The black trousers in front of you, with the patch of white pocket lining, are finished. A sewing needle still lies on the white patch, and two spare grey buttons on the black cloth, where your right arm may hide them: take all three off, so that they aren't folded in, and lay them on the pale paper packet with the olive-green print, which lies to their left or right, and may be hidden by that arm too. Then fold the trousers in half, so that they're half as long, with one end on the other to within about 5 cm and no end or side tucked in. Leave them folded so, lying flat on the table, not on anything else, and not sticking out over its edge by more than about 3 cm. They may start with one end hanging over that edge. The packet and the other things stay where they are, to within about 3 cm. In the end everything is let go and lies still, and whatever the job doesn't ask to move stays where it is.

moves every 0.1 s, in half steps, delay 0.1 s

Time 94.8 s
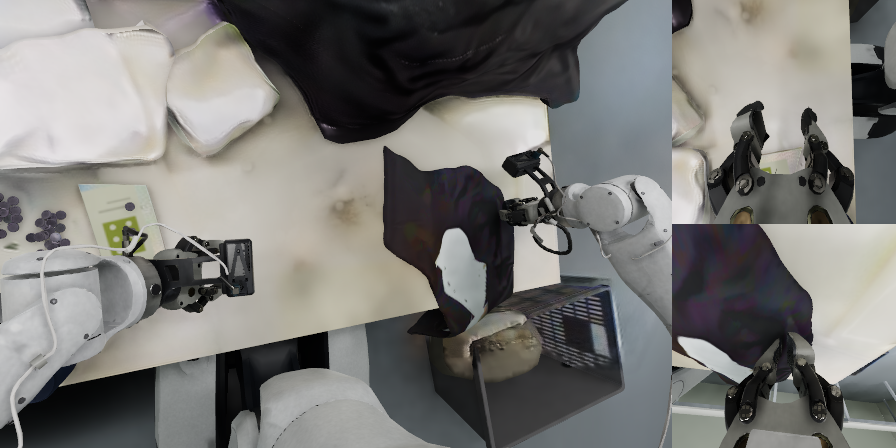C608 R658678256495600495596506529007e672578191 L511660234568573504508498400047e421569185

L504498502
L502498500
R486492499500498500500
R474486498500496500500
R476488498
R480496499500496500500
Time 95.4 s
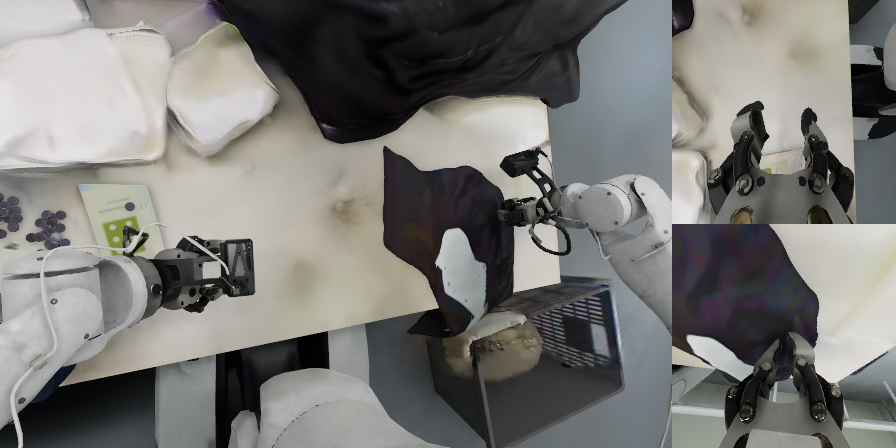C608 R655677256495600495595506530007e672578191 L511659234568573504508498400047e421569185

R482500499
R480502499500496502500
R482502499
R484506499500496500500
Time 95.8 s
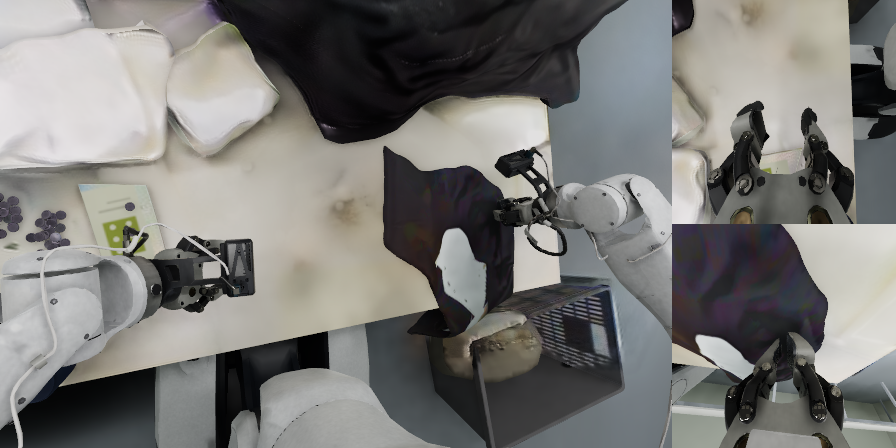C608 R652677256495600495595506532007e672578192 L511659234568573504508498400047e421569185

R484510499
R486512499500496500500
R490510499
R494506498
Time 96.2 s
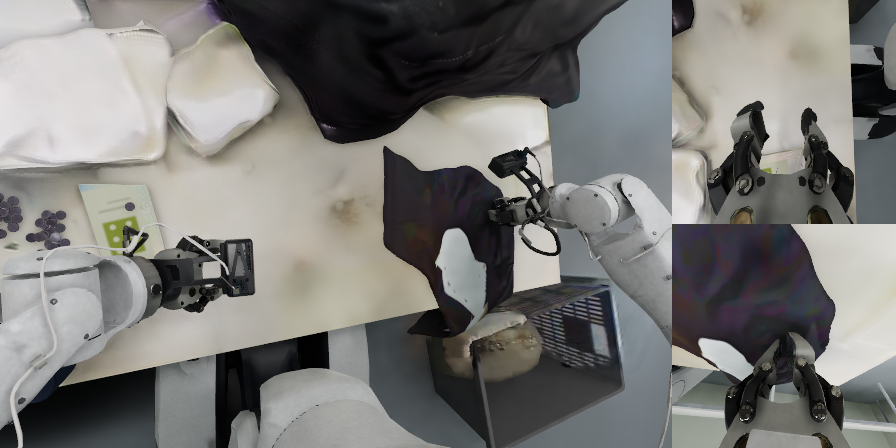C608 R650678256496600495594506533007e672579192 L511659234568573504508499400047e421569185

R496502498
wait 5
R498506498
R498506498
R498504498
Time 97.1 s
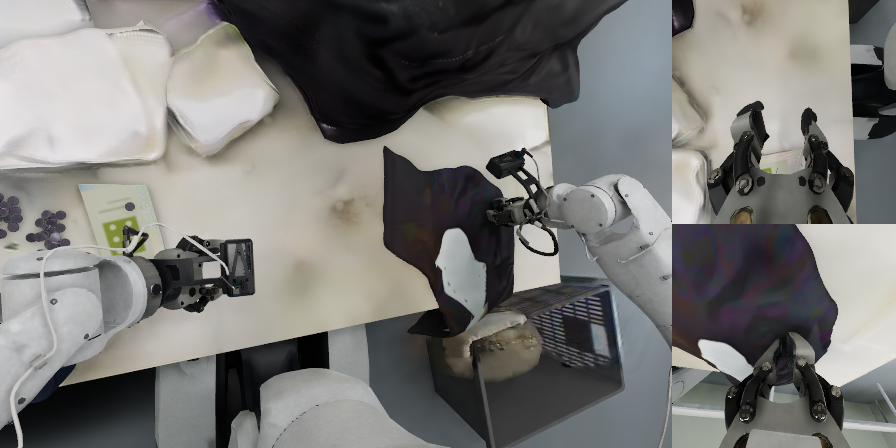C608 R650679256496600495594506534007e671580192 L511659234568573504508499400047e421569185

hold
R498520498
R498522498
R498516498
